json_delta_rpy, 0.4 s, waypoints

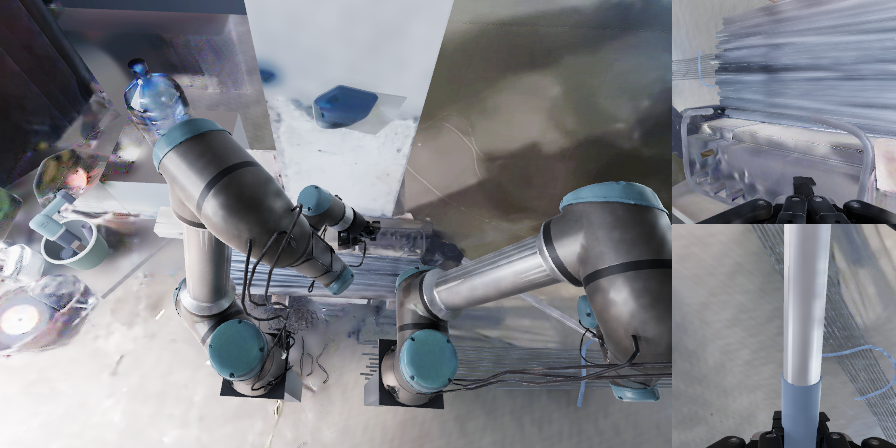R 81 -783 -7, -17 -29 -94, 85 -53 0, 23. L 380 -99 31, 13 -55 -83, 5 84 -55, 0. Camera -125 -8 999, 49 2 -87, 5 -100 1

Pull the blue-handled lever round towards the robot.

{"right": {"position": {"x": 175.0, "y": -68.7, "z": -1.9}, "rotation": {"roll": -0.1, "pitch": 0.0, "yaw": 18.7}, "grip": 0.25}, "left": {"position": {"x": -1.6, "y": 1.1, "z": -1.9}, "rotation": {"roll": 0.4, "pitch": 0.4, "yaw": 0.0}}}
